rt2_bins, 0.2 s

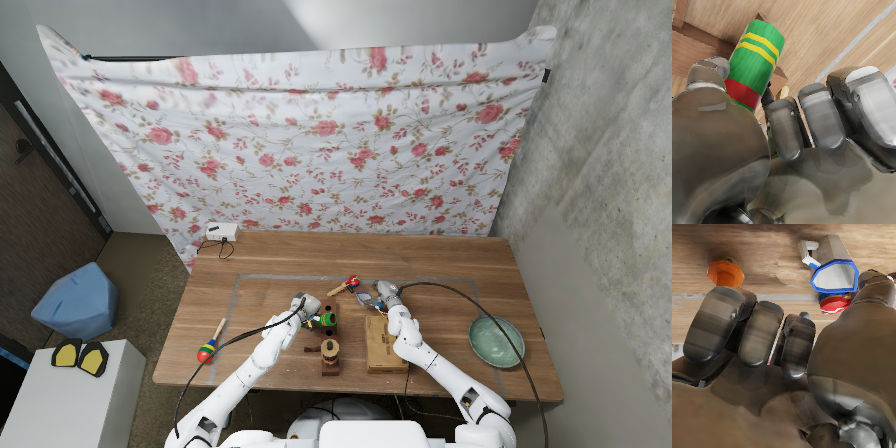R 633 -83 76, 21 36 -91, -87 49 0, 63, tips -66 -126 236, -63 -201 236, -29 -144 135, -8 -146 131, 11 -151 124. L 488 142 144, 3 16 -99, 100 -9 1, 35, tips -68 146 223, -72 195 225, -32 151 125, -12 153 123, 9 160 116. Camera -103 62 1332, 67 0 -75, 0 -100 0

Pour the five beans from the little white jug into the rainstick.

0 128 128 127 128 128 128 79 128 128 128 128 128 128 128 128 128 128 128 128 128 128 128 128 128 128 128 128 128 255 128 128 128 128 128 128 128 128 128 128 128 128 128 128 128
